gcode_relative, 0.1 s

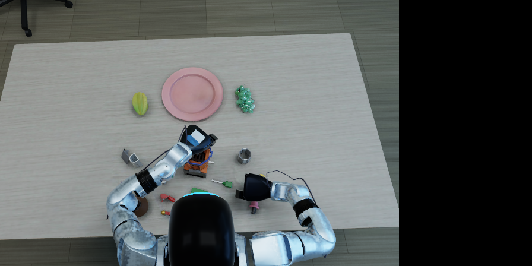R 195 -168 37, -13 -2 -99, -8 100 -1, 21, tips -51 68 119, -49 96 126, -62 41 42. L 309 4 145, -1 1 -100, 54 -84 -2, 84, tips 12 36 133, 15 133 131, 45 43 58. Camera -10 0 1082, 38 0 -92, -4 -100 -1

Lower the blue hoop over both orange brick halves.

T1 G91 G1 X0.0 Y0.0 Z0.0 A0.0 B0.0 C0.0 S28.2
T2 G91 G1 X0.1 Y-0.2 Z-1.7 A0.0 B0.0 C0.0 S40.7
